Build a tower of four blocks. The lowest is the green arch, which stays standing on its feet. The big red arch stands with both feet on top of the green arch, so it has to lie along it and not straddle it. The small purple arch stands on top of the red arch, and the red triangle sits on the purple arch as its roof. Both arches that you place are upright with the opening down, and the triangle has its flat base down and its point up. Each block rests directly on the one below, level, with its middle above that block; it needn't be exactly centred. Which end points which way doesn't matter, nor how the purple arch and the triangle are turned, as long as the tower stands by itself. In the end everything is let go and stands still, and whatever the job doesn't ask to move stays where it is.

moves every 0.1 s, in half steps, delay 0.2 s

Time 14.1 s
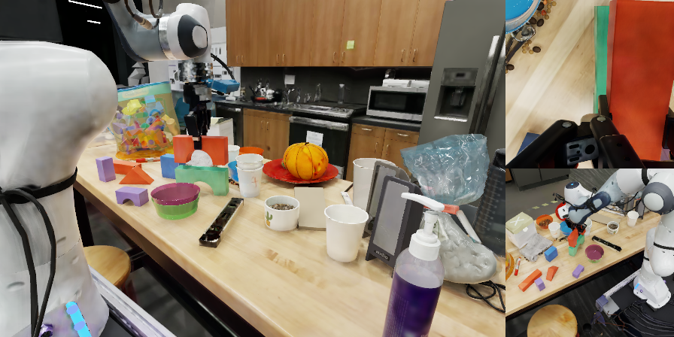C519 R464550448500600499481499402035e437425350

R503504503
R504502501
hold
hold
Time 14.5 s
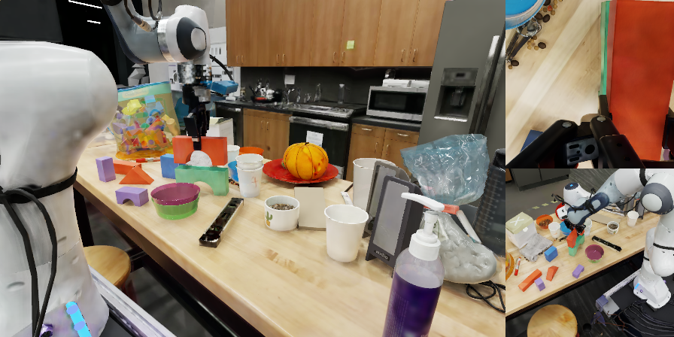C519 R464551449500600500482500402035e437425351

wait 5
R497504497
R497510497
R495514496500498500490
R495520496
R495524496
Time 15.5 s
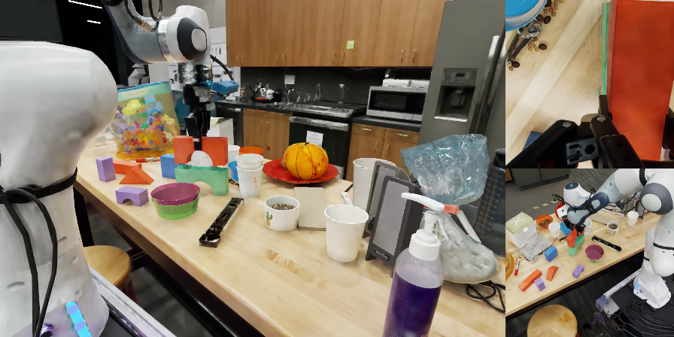C519 R464551449500600500481500402035e436426352

R495524494
R495522494
R496518493
R496514493
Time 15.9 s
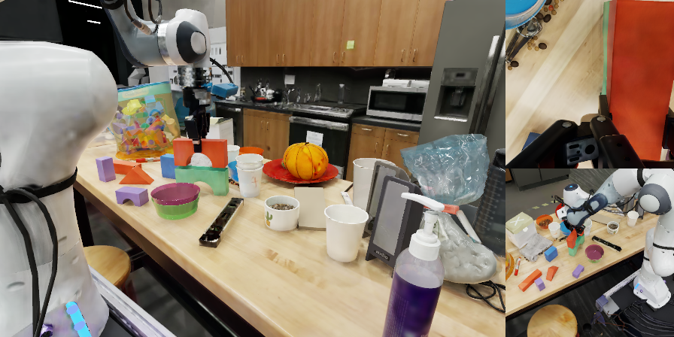C519 R464553449501600500482500402035e436426353

R496510493
R496508493
R496508493
R496508493
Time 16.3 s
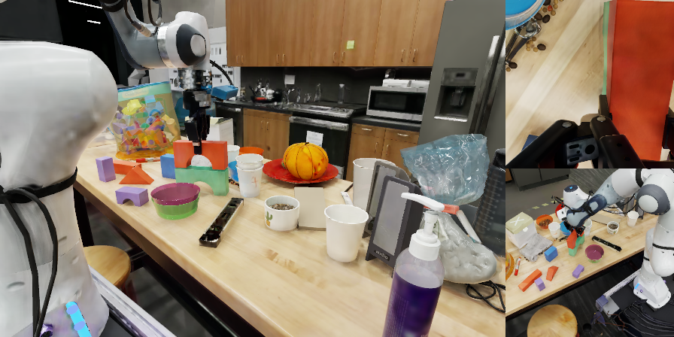C519 R464555449501600499482500402035e436426354

R497504495
R497502497
R497500497
R497500497
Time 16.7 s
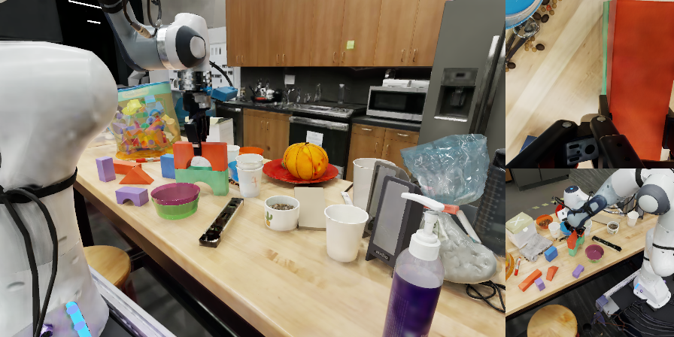C519 R464555449501600500482500402035e436426354

R497500497
R497500497
R500500500
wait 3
R500500500500500500532
R502500501500500500532
R502500501500500500532
R504498501500500500524
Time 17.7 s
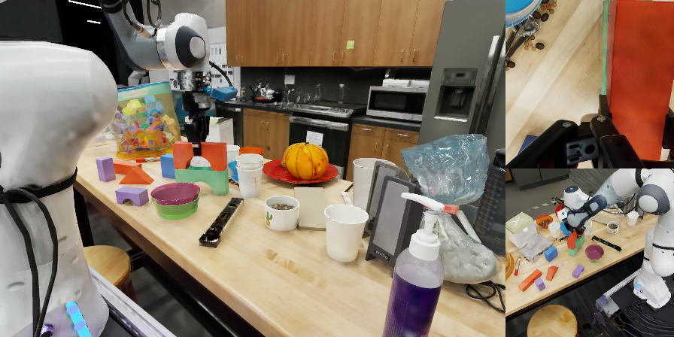C519 R463556449501600500483500402043e436426354

R505496504501500498515
R505496504501500498506
R505496504
R505496504
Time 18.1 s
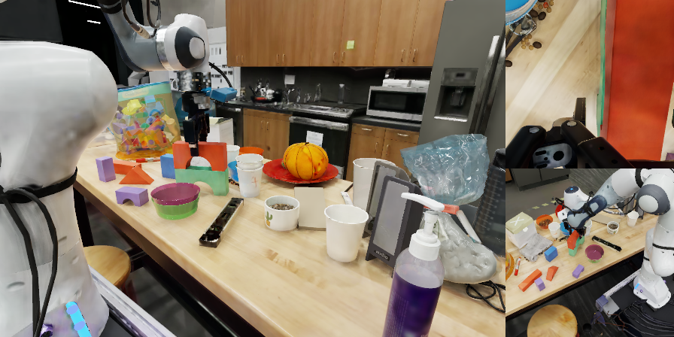C519 R463556449500600500483500402067e436426354

R503496503
R503496503
R503496503
R503496503
R503498503
R502498501
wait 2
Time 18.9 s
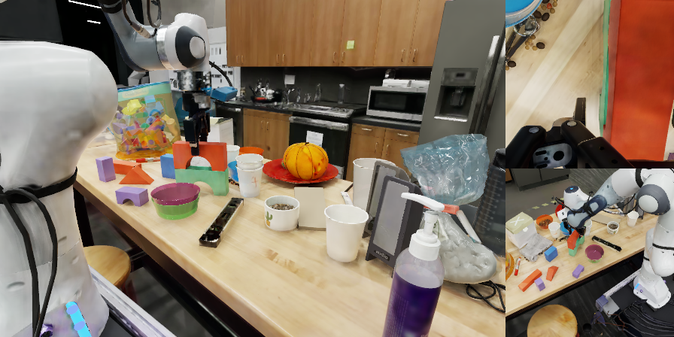C519 R464555449501600500483500402067e436426354

hold
hold
hold
R501478498
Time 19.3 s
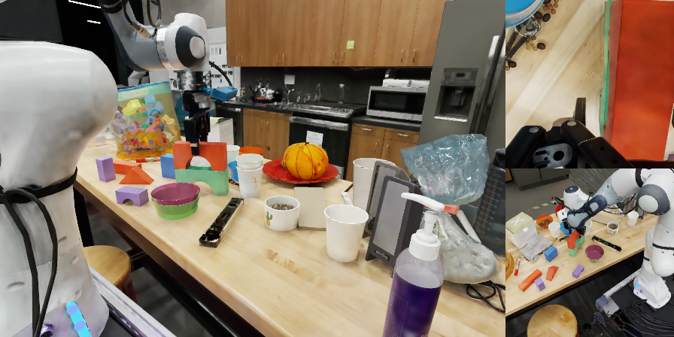C519 R464555449501600500483500401067e436426354

R501456498
R480426490
R460404480499504504500
R432414468499506504500
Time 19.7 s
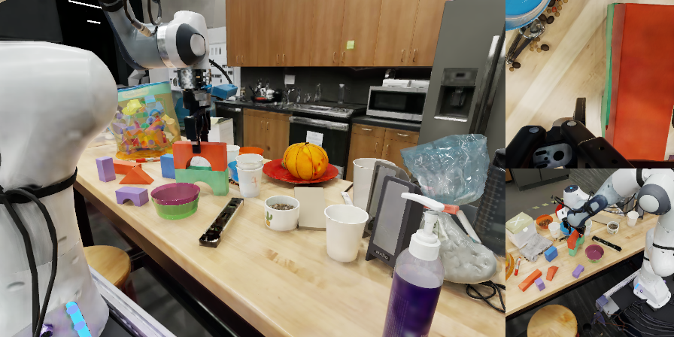C519 R464552450503600500484501401067e436426351

R414434458499508504500
R410460453499508504500
R403488447497508503500
R400504442497508503500
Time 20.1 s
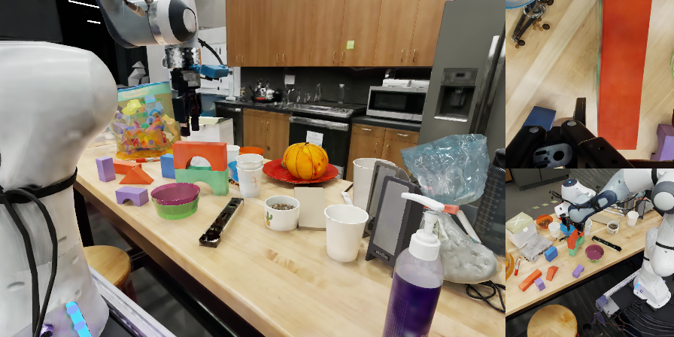C519 R455540448502600501481502402067e438424342

R402510444497506503500
R402518444497506503500
R403522447499508504500
R407526448499508504500
